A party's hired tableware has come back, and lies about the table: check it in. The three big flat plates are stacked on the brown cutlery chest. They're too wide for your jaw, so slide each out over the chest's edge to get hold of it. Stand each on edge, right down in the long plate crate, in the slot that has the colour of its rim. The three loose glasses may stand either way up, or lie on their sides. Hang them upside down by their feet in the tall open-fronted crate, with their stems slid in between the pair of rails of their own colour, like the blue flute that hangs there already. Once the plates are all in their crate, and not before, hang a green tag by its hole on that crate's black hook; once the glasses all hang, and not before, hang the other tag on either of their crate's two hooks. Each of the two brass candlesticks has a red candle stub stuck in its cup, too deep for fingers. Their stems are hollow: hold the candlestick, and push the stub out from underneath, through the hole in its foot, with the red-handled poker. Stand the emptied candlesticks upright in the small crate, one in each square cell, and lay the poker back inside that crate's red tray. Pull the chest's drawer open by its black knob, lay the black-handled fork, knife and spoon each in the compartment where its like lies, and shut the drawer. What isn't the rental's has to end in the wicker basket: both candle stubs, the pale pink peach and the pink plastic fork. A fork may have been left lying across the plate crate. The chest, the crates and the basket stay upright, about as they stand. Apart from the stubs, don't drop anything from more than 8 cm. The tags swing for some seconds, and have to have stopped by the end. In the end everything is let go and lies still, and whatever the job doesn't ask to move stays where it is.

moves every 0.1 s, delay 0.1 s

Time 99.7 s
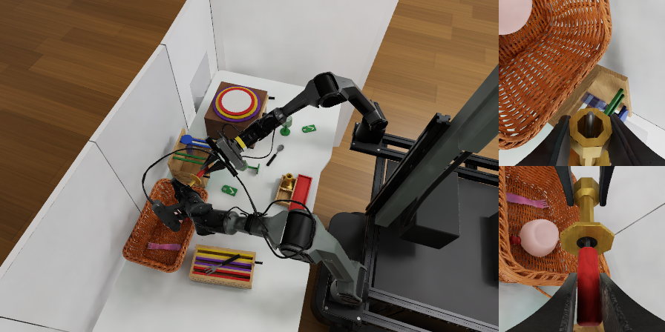C558 R459737388422527443444429543015 L446735369462564567448425542026

hold
R504501510
R508502519
R513504525
R516504530
R517504531
R517504531
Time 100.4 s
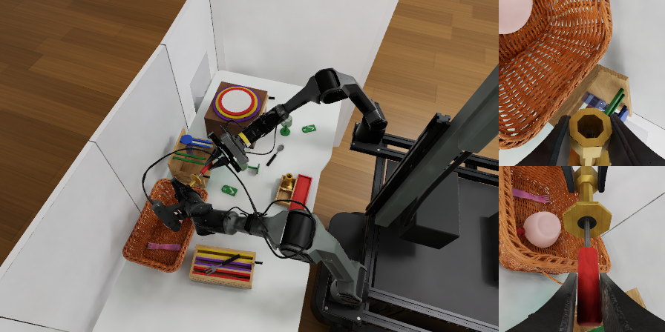C558 R463738394422526443444431545015 L446735369462564567448425542026

R517503531
R517503530
R517503530
R517503530502501501490
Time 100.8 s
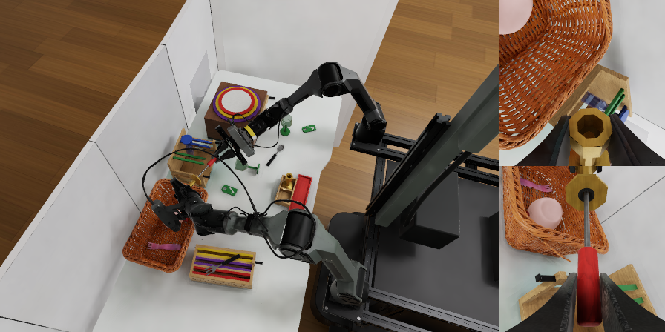C558 R468739402422526443444431545015 L446735369462564567448425542026

R517502530
R517501530
R518494526500504499490
R520487521498506499490
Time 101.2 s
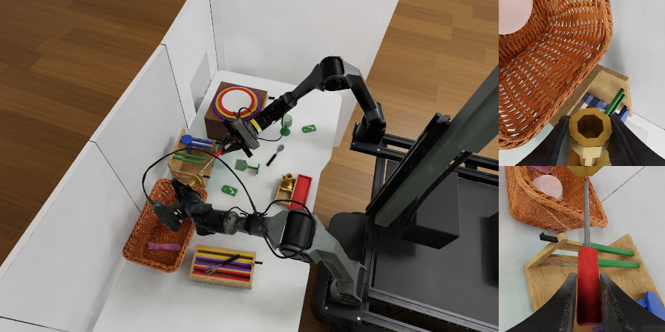C558 R473742412421529446444431546015 L446735369462564567448425542026

R522481517496511497490 L509498506494504504490
R522478519494515494490 L519495513489508509490
R523478522493519492490 L527494518484511513490
R524479522492520492490 L531494521483513515490
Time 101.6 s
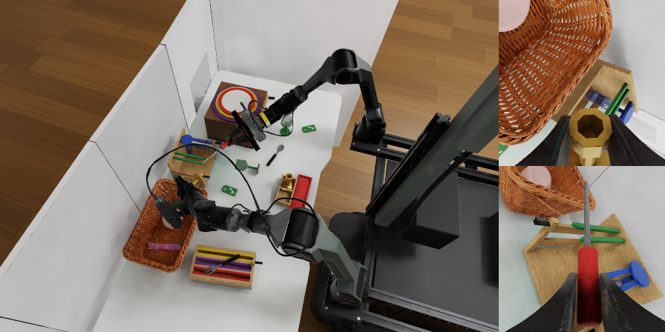C558 R479737419416531455447437556015 L449734371462566565454426549026

R525480522491520492490 L531496520483513516490
R526481523491520491490 L530498517483512516490
R526481525490521491490 L529499516484512517490
R527481525490521491490 L529498516485512518490
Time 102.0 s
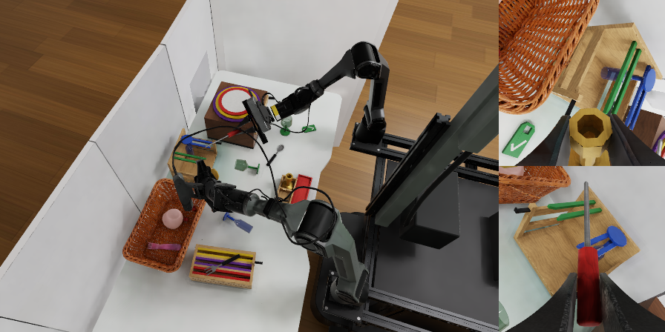C558 R486731426411537473456447573015 L460733378462571559476431568026

R528482527490520491490 L529499515487513519490
R529483528490520491490 L530499515488513520490
R529484530490518491490 L529500514489513520490
R530484532490517490490 L528500514490514521490
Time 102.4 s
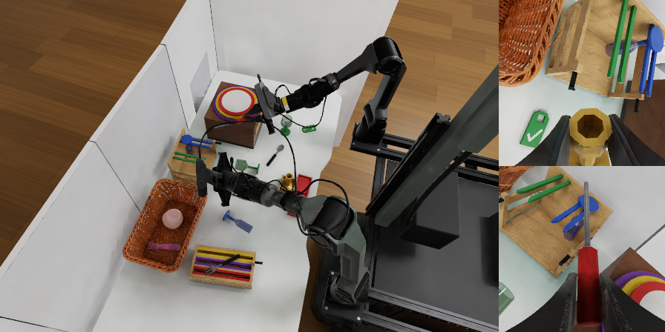C558 R494725435411544490471461587015 L471733383458573554499440580026

R523488524493512493490 L519498510494510516490
R523489526492511493490 L518498509496511516490
R524487529491512493490 L519499509497512516490
R521487527492510495490 L517498509497511515490
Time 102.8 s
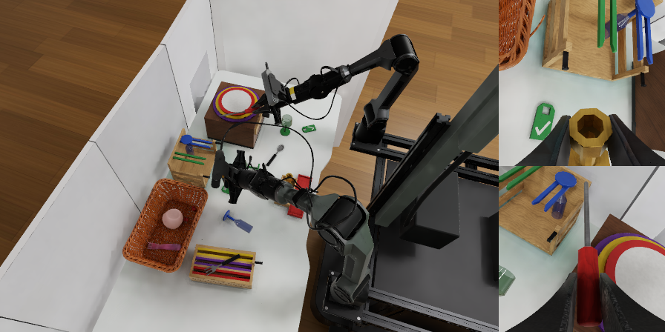C558 R502721443415553498481473594015 L479735386454571554518448583026

R521486528491510495490 L518499509498512515490
R522484531490510495490 L519500508498513515490
R521484529491509496490 L518499508499513515490
R523484529490508496490 L519500508500515514490
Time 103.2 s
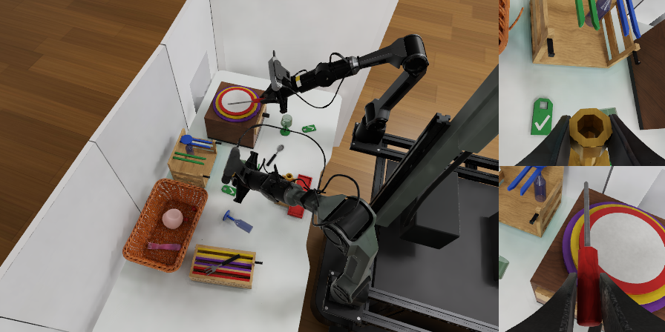C558 R509718453420560503493485599015 L486736387452567557535455582026

R525484531489508496490 L520500508501516514490
R524485529490506497490 L520499509502516513490
R515488518494504499490 L523500508502518513490
R507492507 L525501507503521513490
